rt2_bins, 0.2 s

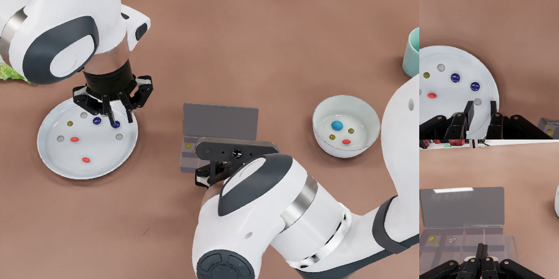R 446 -15 29, 79 -4 -62, -5 -100 0, 1. L 518 195 58, 0 1 -100, 24 -97 -1, 27. Camera -3 -6 854, 51 4 -86, 5 -100 -2

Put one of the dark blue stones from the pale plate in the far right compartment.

0 128 128 128 128 128 128 254 138 156 122 127 128 148 179
